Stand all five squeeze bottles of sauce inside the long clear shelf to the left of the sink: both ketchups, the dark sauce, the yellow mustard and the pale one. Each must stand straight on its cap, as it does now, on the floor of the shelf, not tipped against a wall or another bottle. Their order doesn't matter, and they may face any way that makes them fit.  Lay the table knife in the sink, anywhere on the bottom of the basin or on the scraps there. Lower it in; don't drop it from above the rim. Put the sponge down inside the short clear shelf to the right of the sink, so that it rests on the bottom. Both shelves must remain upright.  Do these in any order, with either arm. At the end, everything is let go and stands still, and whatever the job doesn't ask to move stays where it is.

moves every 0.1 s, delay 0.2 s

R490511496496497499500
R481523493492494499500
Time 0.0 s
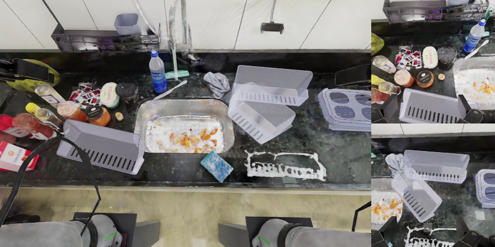C562 R593582317501587549600501496088e571537167 L410578323501586551600502495088e421538170

R479525492492494499500
R474529491490492498500
R472531490489491498500
R468534488487490498500
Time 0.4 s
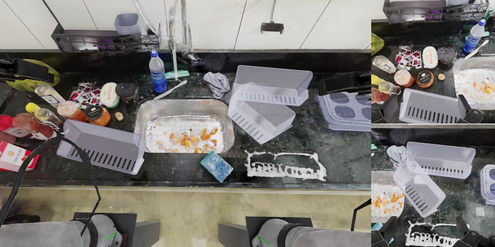C562 R589587316500590544600500500088e572536168 L410578323501586551600502495088e421538170

R475526491490492499500
R474527491489491499500
R472529490488491499500
R468533488487489499500
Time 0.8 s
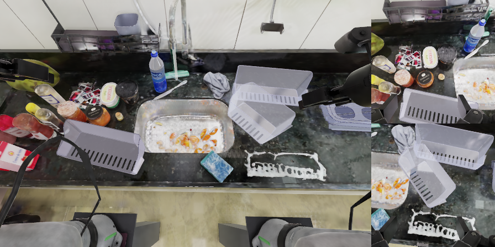C562 R582596313499594533600498509088e575533171 L410578323501586551600502495088e421538170

R466536488485488498500
R465537487484488498500
R467535488485488498500
R468535489487488499500
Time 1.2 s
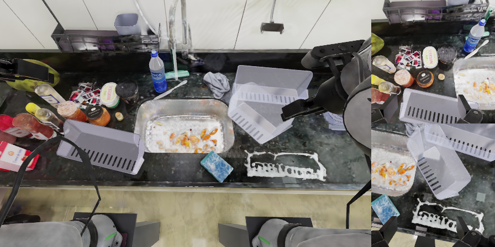C562 R575605310499597523599497517088e578529175 L410578323501586551600502495088e421538170

R468534489489488499500
R467534490491489500500
R466535491495489500500
R466537492498489500500
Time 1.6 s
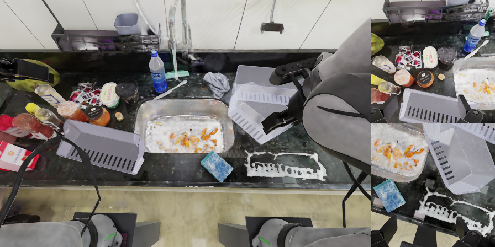C562 R564617306500600507596498529088e580522185 L410578323501586551600502495088e421538170

R466538491499489501500
R474528493500492501500
R474528493500491501500
R472530494500490501500
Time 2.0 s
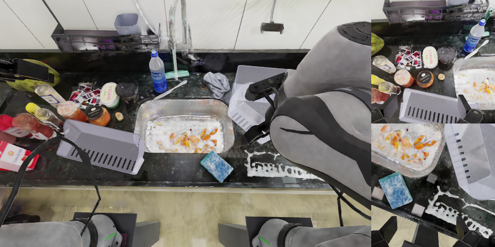C562 R556626303500600503593499538088e581518191 L410578323501586551600502495088e421538170

R468534492500489501500
R474528493500491501500
R474530493500491501500
R473531493500490501500
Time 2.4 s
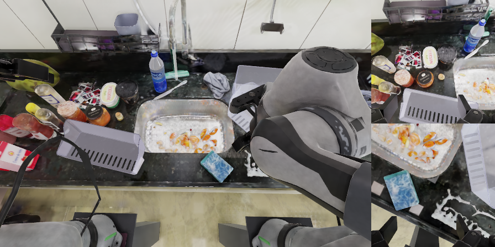C562 R548636300500600502588499547088e582515198 L410578323501586551600502495088e421538170

R469535492500488501500
R475529493499490501500
R475531493499489501500
R475532494499488501500
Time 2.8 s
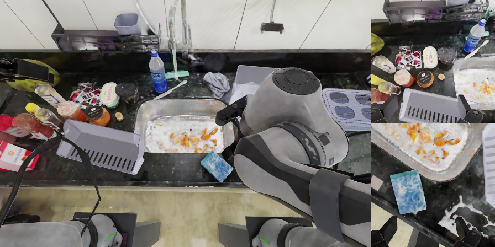C562 R542643298501600502584498554088e580512205 L410578323501586551600502495088e421538170

R474532494499488501500
R476530493499489501500
R480527495499491501500
R484523498499494501500
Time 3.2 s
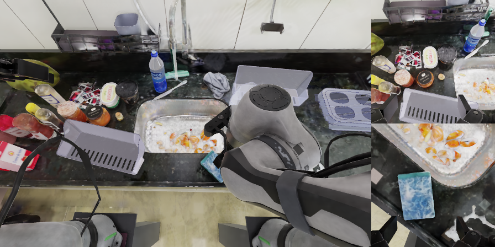C562 R535652296501600501578498563088e577509216 L410578323501586551600502495088e421538170

R487519500500496501500
R489515502500496502500
R490512502500497502500
R491510502501497501500
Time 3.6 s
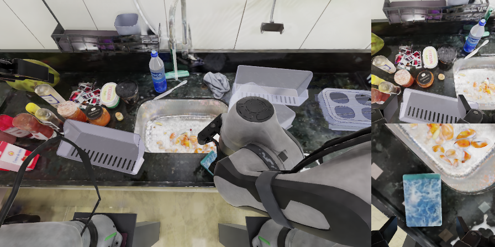C562 R532660294502600500573499568088e572508226 L410578323501586551600502495088e421538170

R491509502
R491509502501497501500
R492508503
R493505504
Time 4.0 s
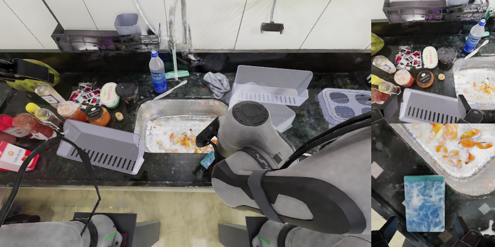C562 R531664293501600499572499570088e569508231 L410578323501586551600502495088e421538170

R494502504
R495500504
R495499504
R496499504
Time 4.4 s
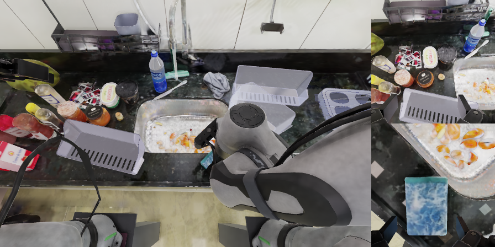C562 R530666293501600499571500570088e568509234 L410578323501586551600502495088e421538170

R497499503
R498500502
hold
hold
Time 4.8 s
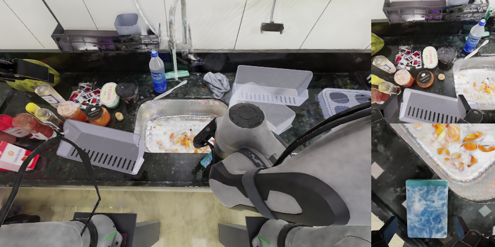C562 R528666294500600500571500571088e567509234 L410578323501586551600502495088e421538170

hold
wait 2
R500509500
R500517499500501500500
R500523498
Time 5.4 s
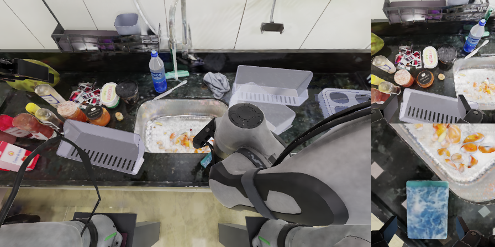C562 R528666294500600500570500571088e567509235 L410578323501586551600502495088e421538170

R501520498
R501519498499503500500
R500516500499503500500
R499513501500503500500
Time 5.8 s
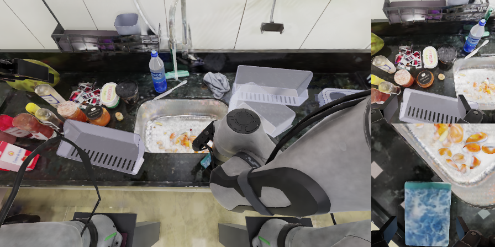C562 R528671294500600501569499572088e564510241 L410578323501586551600502495088e421538170

R500512501500503500500
R500511501500503500500
R501511501499503500500
R502511501499503500500
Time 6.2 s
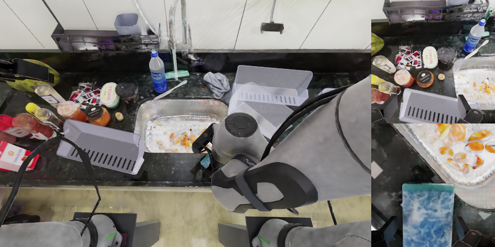C562 R528675294500600501569500572088e562511247 L410578323501586551600502495088e421538170

R502509502500503500500
R503506502500503500500
R503503502500503500500
R503501502500503499500
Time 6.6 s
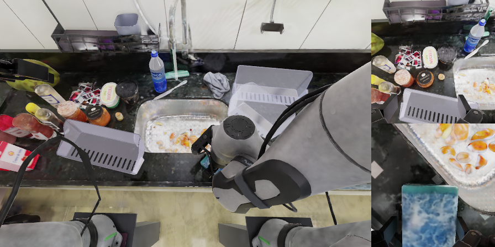C562 R527677293500600500569500572088e561512251 L410578323501586551600502495088e421538170

R503500503500503499500
R503500503500503499500
R502500501
hold
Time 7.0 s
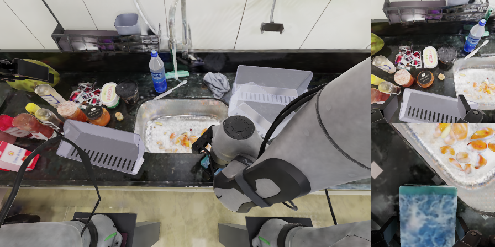C562 R527678294500600500569500572088e561513252 L410578323501586551600502495088e421538170

hold
hold
hold
hold
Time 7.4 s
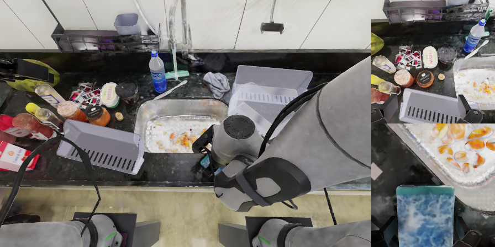C562 R528678294500600500571500570088e561513252 L410578323501586551600502495088e421538170

hold
hold
hold
hold
hold
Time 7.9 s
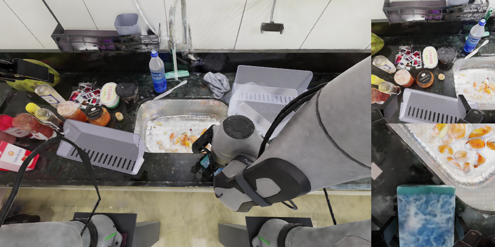C562 R528678294500600500571500570088e561513252 L410578323501586551600502495088e421538170

R501499500500500500460
R501499500500500500460
R501499500500500501460
R500499500500500501460
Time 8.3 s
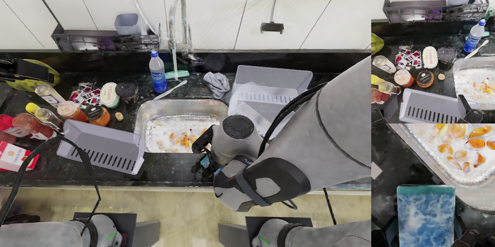C562 R528678294501600500571500570080e561513252 L410578323501586551600502495088e421538170

R501499500500500501460
R501499500500500500460
R501499500500500500460
hold
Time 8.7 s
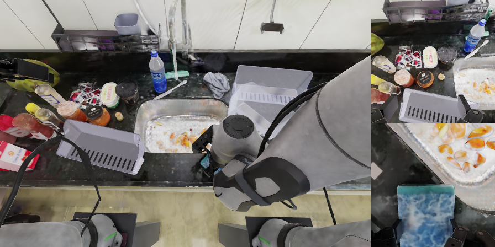C562 R528678294501600500571500570066e561513252 L410578323501586551600502495088e421538170

hold
hold
hold
R500482499500502500490
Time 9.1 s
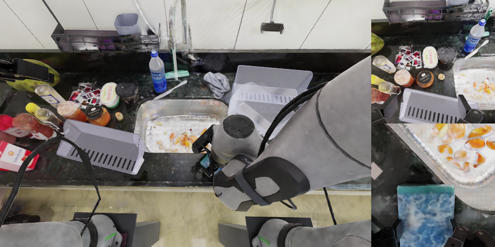C562 R528678294500600500571500570066e561513252 L410578323501586551600502495088e421538170

R500465499500504500490
R502443502501506500490
R503426504502507500490
R511419512503508500490
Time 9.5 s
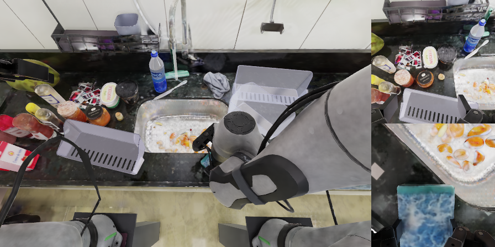C562 R528674294500600498573501568066e563512246 L410578323501586551600502495088e421538170

R517418519504509501490
R520436521503515501490
R521454521502521501490
R520471521501526501490
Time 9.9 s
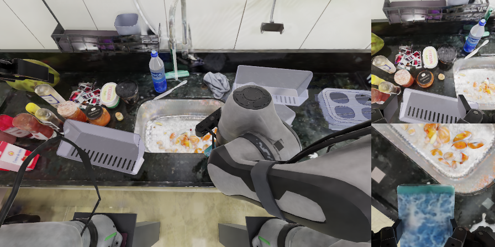C562 R530653297501600499579500562066e571509223 L410578323501586551600502495088e421538170

R518481522500528500490
R518487524500529500490
R519489527500529500490
R521491530500529500490
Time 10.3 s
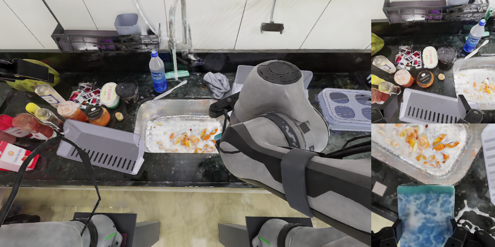C562 R537643303500600500591500542066e574510212 L410578323501586551600502495088e421538170

R523494532499529500490
R525497535499529500490
R526500537498529499490
R527502538498529499490
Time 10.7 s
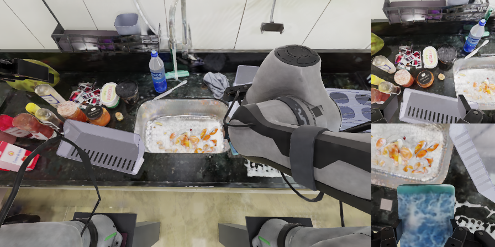C562 R544640310499600501599500515066e572510213 L410578323501586551600502495088e421538170

R528504540498528499490
R529504540498528498490
R530505541498528498490
R530505541499529498490
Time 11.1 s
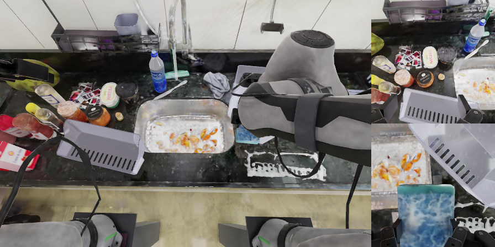C562 R552639319499600501599502487066e571509219 L410578323501586551600502495088e421538170

R530505542499529498490
R530506542499529498490
R530506541499527498490
R522506532499520498490
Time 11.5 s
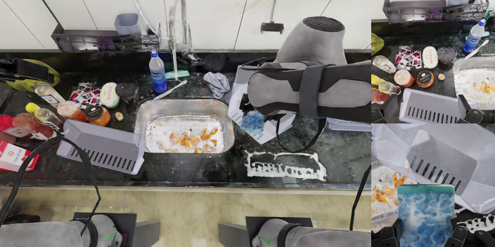C562 R560639328499600501592501460066e570508228 L410578323501586551600502495088e421538170

R520507529499518498490
R518507527499517498490
R519506525499516498490
R518506523499514498490
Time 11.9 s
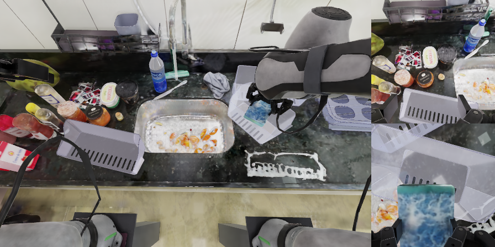C562 R566639336498600501581502442066e571509235 L410578323501586551600502495088e421538170

R517506520499512498490
R514506518499510498490
R513506516499509497490
R513506515498509497490
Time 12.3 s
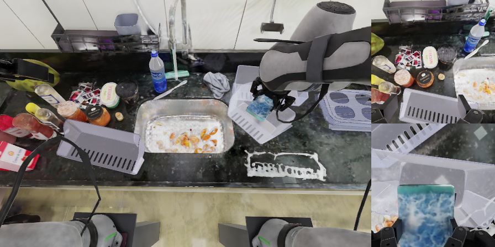C562 R570639341498600501573502432066e572509239 L410578323501586551600502495088e421538170

R513506514498509497490
R513506514498508497490
R512506511499506497490
R510506509499505498490
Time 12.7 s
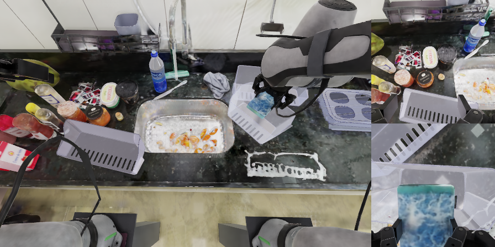C562 R572639343498600501568502427066e573509242 L410578323501586551600502495088e421538170

R508506507499503498490
R507506506499503498490
R506506506499502497490
R506506506499502497490
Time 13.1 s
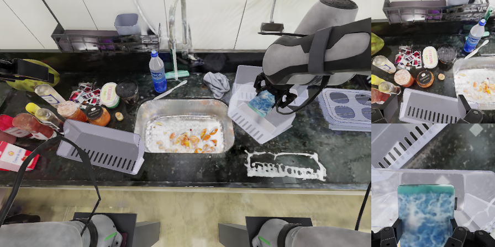C562 R573639345498600501566502425066e573509243 L410578323501586551600502495088e421538170

R505505505499502498490
R502504504
R500502503
R499500501
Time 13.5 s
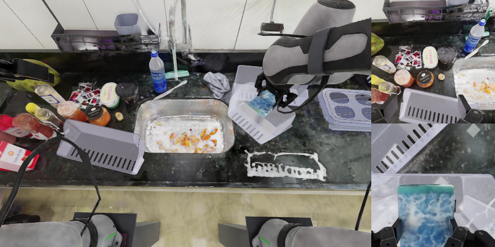C562 R574640345500600500565500424066e574510244 L410578323501586551600502495088e421538170

R498499500
R499499499
hold
R500499499
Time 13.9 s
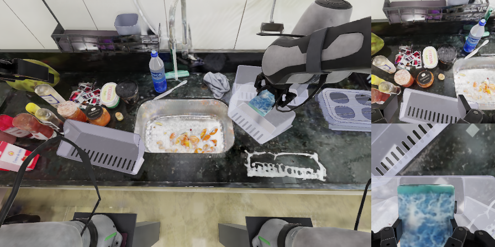C562 R574641346500600500564500423066e574510246 L410578323501586551600502495088e421538170

R501499499
R500499499
R500499499
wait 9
R500500498
R500500498
R500513497
R499526497
R499538499
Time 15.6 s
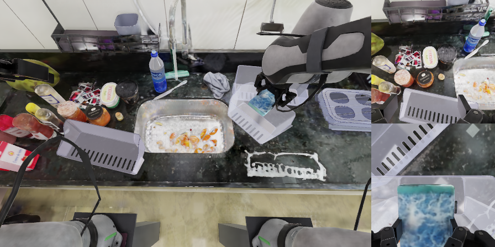C562 R574641346500600500564500423066e574510246 L410578323501586551600502495088e421538170

R499546503
R499552505
R498555506
R498554507
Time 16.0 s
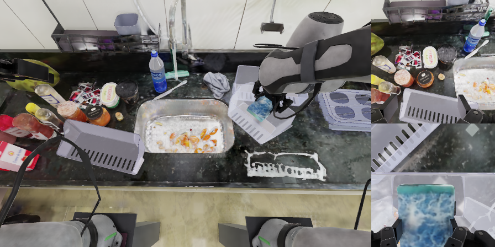C562 R574649344501600499565499424066e575511250 L410578323501586551600502495088e421538170

R498550506
R498544506
R498537506
R499531506
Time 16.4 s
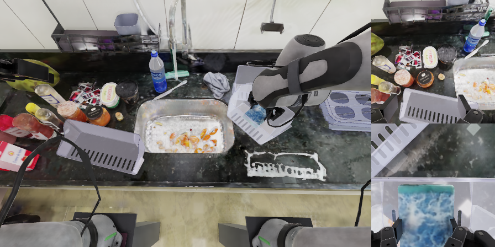C562 R574662344500600499565499424066e576514259 L410578323501586551600502495088e421538170

R499525507
R499522507
R499518508
R499516508
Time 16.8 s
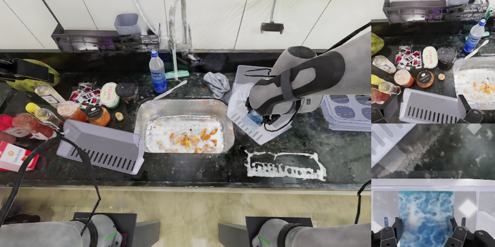C562 R574669343500600499565499424066e577517265 L410578323501586551600502495088e421538170

R499516508
R499517509
R499517509
R499515509
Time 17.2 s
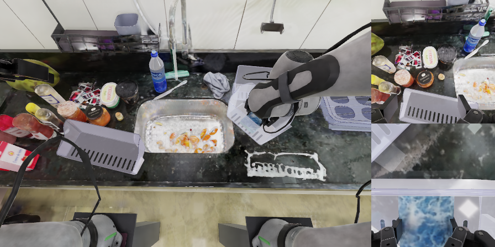C562 R574672343500600499565499424066e577518268 L410578323501586551600502495088e421538170

R499512509
R499510509
R500508509
R500507507
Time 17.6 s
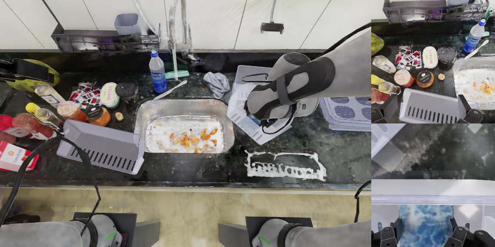C562 R574675343500600499565499424066e577519270 L410578323501586551600502495088e421538170

R500505505
R501503503
R501501502
hold
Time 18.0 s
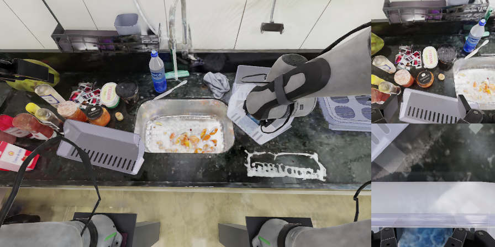C562 R574676345500600500565500424066e578521272 L410578323501586551600502495088e421538170

hold
hold
hold
R500499499500499500517
R500499499500499500517
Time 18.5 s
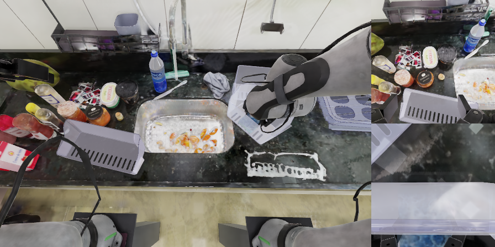C562 R574677346500600500564500423066e578521273 L410578323501586551600502495088e421538170

R500499499500499500517
R500499499500499500512
hold
hold
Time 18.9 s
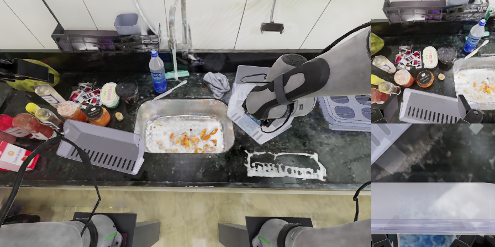C562 R574677346500600500565500424083e578521273 L410578323501586551600502495088e421538170

hold
hold
hold
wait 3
R500482499
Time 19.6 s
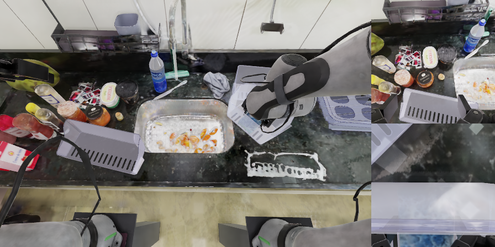C562 R574677346500600500565500424084e578521272 L410578323501586551600502495088e421538170

R500465499
R500442498
R499425496
R497415494
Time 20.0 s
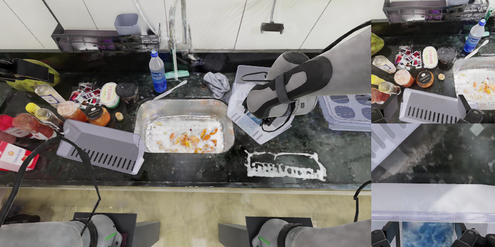C562 R574675346501600501566500425084e578520271 L410578323501586551600502495088e421538170

R495411492
R483419493501501500500
R471428494503500499500
R457453496506498498500
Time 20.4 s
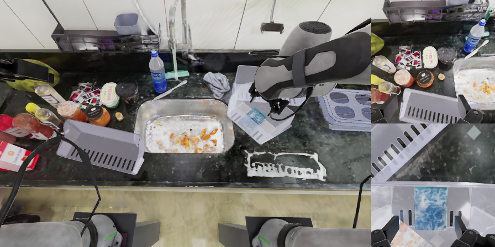C562 R575654348502600501566500425084e575513255 L410578323501586551600502495088e421538170

R449474497508498497500
R446491496510498495500
R463500496508499496500
R465504498509499495500
